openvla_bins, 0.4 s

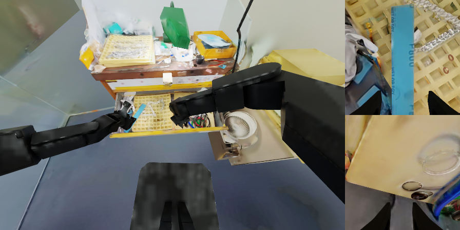R 67 66 589, 25 67 70, 83 -53 20, 22. L -245 16 574, 19 -13 97, 88 47 -10, 48. Base. Camera 568, 0 -52 -85

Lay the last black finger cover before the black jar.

137 127 130 127 128 130 70 128 128 128 128 128 128 126 128 128 128
